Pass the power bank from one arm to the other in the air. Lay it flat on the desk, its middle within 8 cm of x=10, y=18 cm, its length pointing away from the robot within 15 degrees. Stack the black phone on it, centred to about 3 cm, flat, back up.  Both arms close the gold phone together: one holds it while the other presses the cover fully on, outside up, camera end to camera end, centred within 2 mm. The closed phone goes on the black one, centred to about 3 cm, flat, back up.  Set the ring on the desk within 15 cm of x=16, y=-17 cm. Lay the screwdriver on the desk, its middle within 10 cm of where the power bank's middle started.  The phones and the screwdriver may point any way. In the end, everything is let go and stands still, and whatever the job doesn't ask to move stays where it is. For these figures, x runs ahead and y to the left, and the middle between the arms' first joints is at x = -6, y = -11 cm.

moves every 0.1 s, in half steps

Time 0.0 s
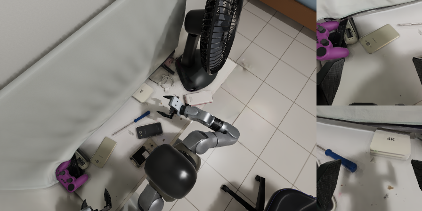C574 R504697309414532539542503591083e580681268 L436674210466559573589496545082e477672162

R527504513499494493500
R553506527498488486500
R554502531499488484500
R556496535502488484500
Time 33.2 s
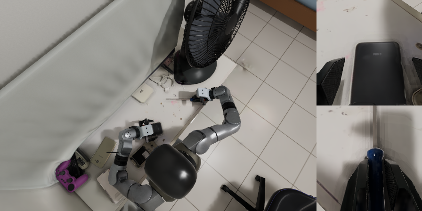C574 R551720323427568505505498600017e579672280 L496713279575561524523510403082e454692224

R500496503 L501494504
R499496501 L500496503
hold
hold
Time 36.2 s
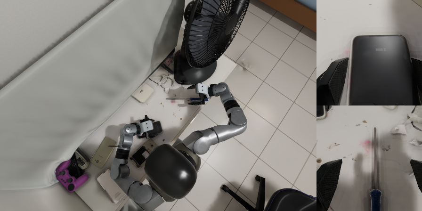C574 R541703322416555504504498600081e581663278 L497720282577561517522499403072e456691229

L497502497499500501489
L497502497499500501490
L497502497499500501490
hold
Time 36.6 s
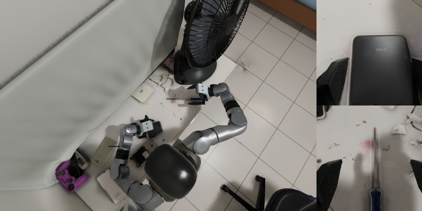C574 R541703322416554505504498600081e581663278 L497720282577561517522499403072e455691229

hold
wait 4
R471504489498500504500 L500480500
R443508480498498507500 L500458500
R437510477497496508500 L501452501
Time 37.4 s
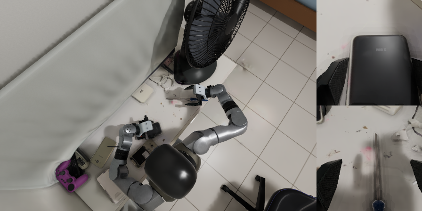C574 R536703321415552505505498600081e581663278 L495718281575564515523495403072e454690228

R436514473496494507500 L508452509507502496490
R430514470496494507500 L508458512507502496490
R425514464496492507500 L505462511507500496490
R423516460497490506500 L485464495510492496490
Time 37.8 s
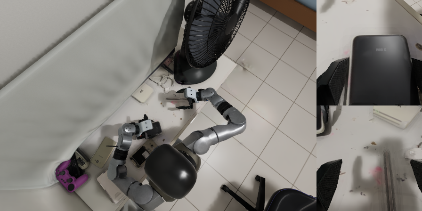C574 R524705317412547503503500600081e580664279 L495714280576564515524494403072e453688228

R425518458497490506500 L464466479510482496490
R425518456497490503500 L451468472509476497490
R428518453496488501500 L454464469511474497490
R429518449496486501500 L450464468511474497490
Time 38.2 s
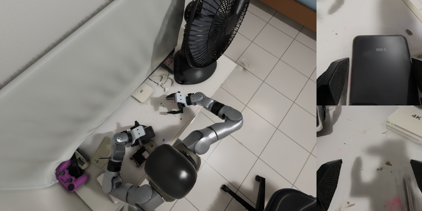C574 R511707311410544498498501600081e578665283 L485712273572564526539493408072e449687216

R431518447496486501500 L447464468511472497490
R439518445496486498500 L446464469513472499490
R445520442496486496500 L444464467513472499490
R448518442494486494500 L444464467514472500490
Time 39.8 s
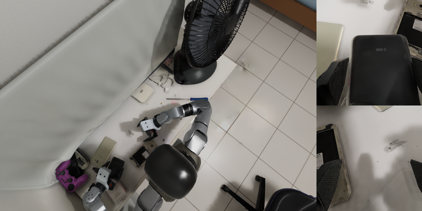C574 R476711272425555463460508591081e551683300 L447706234535563569592492461072e463673170

R493512426506474480500 L452480444510472513490
R496510424509472478500 L465494434507474513490
R502510441508478482500 L476496448505480511490
R507512446509480480500 L484500466505488511490
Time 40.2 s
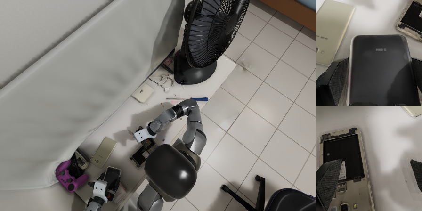C574 R474711261437563455449509585081e537686302 L443707224524563574596494474072e472675165

R505510453510482485500 L494506476504494510490
R504504449510478485500 L499512476503494509490
R506508472509486489500 L496506484503496509490
R506506475507488490500 L494504494504498507490e506490494
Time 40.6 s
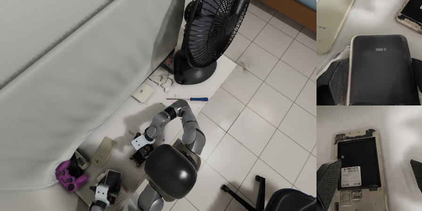C574 R474712253446569452442511581081e527687301 L444710220521563575597495476072e475677164

R503502477507490493500 L493506498504500507490e500490497
R502498473509488495500 L494508500504498504490
R503502480507490496500 L493504501506498506490
R503502483507490496500 L493504501504498504490
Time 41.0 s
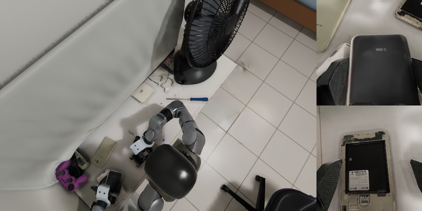C574 R474712249451572451438511578081e522686300 L445712220522563575597496475072e475676164

R502500487506492497500 L492504500503498506490
R502500487506492497500 L492504500503498506490
R502500487506492497500 L493502498503496506490
R500498486506492497500 L493502498504496504490
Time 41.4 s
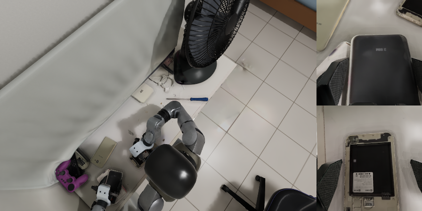C574 R474712247455574451436512576081e519685299 L444713220521563575597497475072e475677164

R500500492506494500500 L493502498
R500500497504496502500 L493500498
Re497488506 L494500497
L494500497
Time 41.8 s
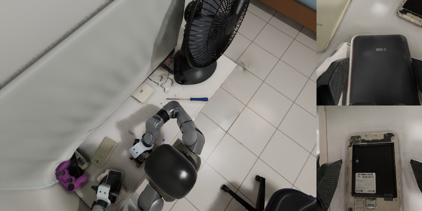C574 R475712246456575450435512575081e518685299 L444713220521562576597497475072e475677164

L494500497
R496498498 L494500497
L496498498
L496498498
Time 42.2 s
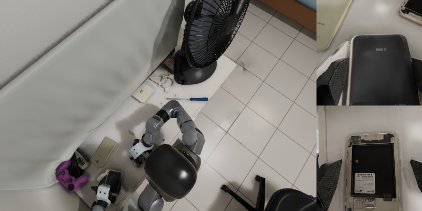C574 R475712246456575451434511575081e517684300 L444713220519562576597498477072e475677164

hold
hold
hold
hold
L500500500500502500514
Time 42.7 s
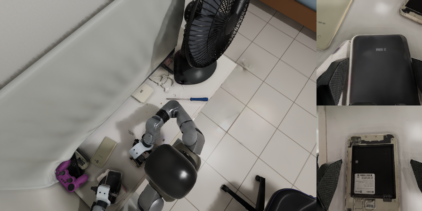C574 R474712246456575451434510575081e517684300 L443713220519562576597498477073e475677164

L500500500500500500511
L500500500500500500508
hold
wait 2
L501484501
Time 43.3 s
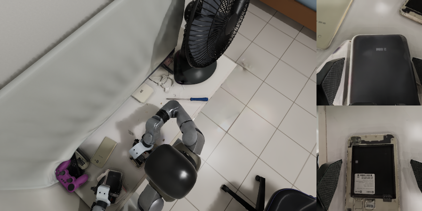C574 R474712246456575451434510575081e517684300 L443713219519562576597498477081e475677164

L501468501
L500464503
L498470504
L485476528506510503500
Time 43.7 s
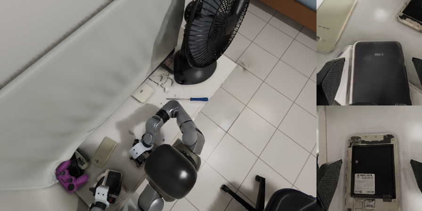C574 R474712246456575451434510575081e517684300 L443708220519562576597498476081e474674164

L470476553508518503500
L476486542507514502500
L481500541504510499500
L475502552506514500500
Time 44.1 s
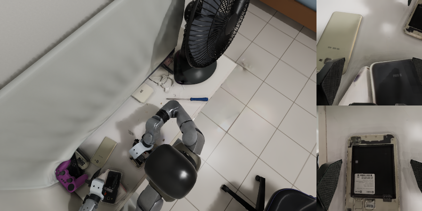C574 R474712246456575451434510575081e517684300 L438705229525559576594503467081e466675169

L469500563506516503500
L473514559500514500500
L476526556496512501500
L476528553496510501500
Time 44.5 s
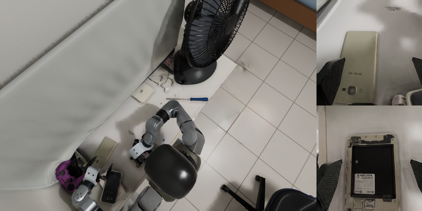C574 R474712246456575451434510575081e517684300 L433705242530557576591508458081e456678178

L485526531494506500500
L487524524494504503500
L488520525496504504500
L487516529497504506500
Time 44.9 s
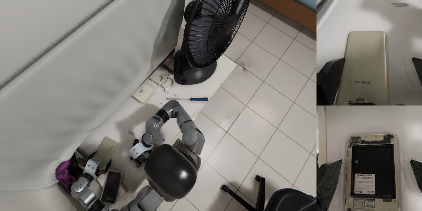C574 R474712246456575451434510575081e517684300 L431709247532559574589507455081e452681185

L487512524497502506500e485498522
L490508521e488494517
L492506518
L494502517501502504500
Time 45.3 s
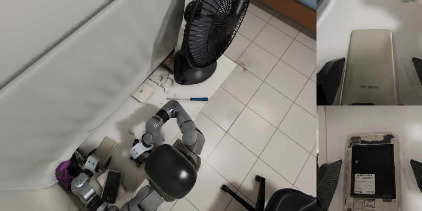C574 R474712246456575451434510575081e517684300 L430712250532561572589506455081e451681188

L494500517
L493498515501502507500
L493498515
L493496515
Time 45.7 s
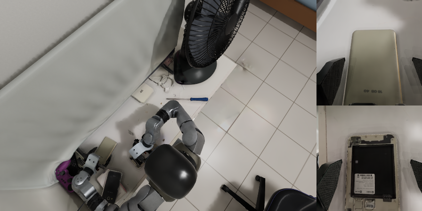C574 R474712246456575451434510575081e517684300 L429713252532562572589507454081e450682189

L494494511
L494492508
L496492507
L496492507
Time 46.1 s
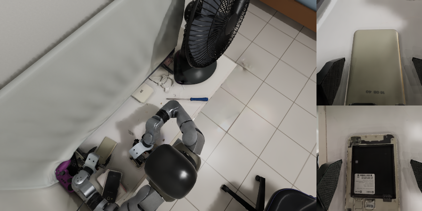C574 R474712246456575451434510575081e517684300 L429713252532562572589507454081e450682190

L498492507
L498490507
L498492504
L498494504
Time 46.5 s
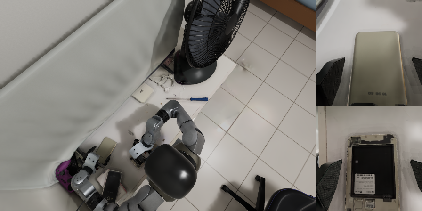C574 R474712246456575451434510575081e517684300 L428712253531562572588509454081e450682190

L500498503
hold
hold
hold
R501516501 L506520503500502500500
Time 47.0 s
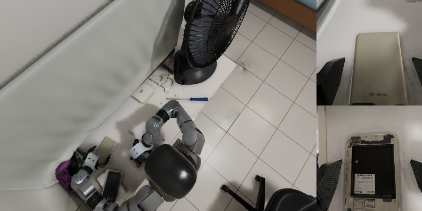C574 R474712246456575451434510575081e517684299 L429712253532561572588510453081e450683191

R500528503 L511536506
R498534504 L511542503
R497520503 L506528500
R499516501 L501522499
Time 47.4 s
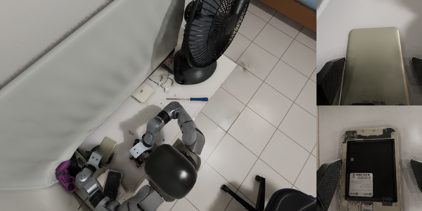C574 R474716247456575451434510575081e519687299 L430718254532561572588510453081e451685192

R500516500 L499522499
R503516497 L497518500
R504510496 L494512500
R509504492 L492512500
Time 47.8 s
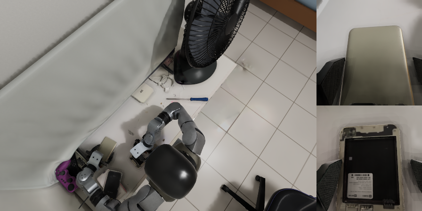C574 R474718247456575451434510575081e520688298 L430719255533560573587511452082e451686193

R510500490 L490512501494498497500
R513500488499498499500 L489512500494498497500
R512502489 L492512497494498497500
R510506493504496502500 L496516496492498491500
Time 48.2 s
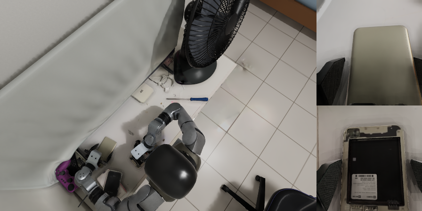C574 R475718245455575451434509575081e520689298 L428719256533560573587509452082e450686195

R507510496510498507500 L499518496488498484500
R506512497512498510500 L500520494486498483500
R504512499514500512500 L502518493488498484500
R504508499510500507500 L502516493490498490500
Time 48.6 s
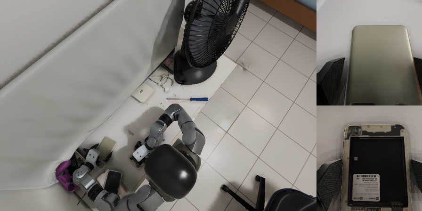C574 R476719245451575456434501575081e520690297 L428720256538560570588501452082e449686198

R506506500 L502514493492498494500
R506506500 L502514493493498496500
R506504500 L502514493494498497500
R504504499 L502514493494498497500
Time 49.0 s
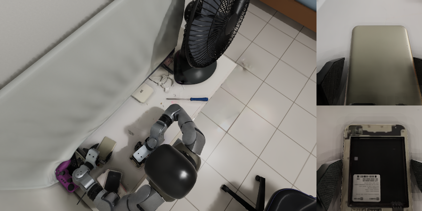C574 R476719245450575456434499575081e520690297 L428720256539560570588500452082e448686199

R504504499 L502514493494498497500
R506504500 L503514492494498497500
R504504502 L502514493494498497500
R503504500 L502514493494498497500
R503504500 L502514493494498497500
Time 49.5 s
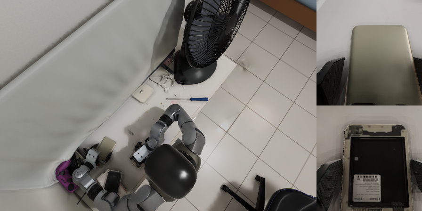C574 R476719244450575456434499575081e520690297 L428720256538560570588500452082e448686199

R503504500 L502512493494498497500
L502512493494498497500
R501504501 L502512493494498497500
R501504501 L502512493496498498500
R501504501 L502512493497498500500
R501502501501500499483 L502512493497498500492
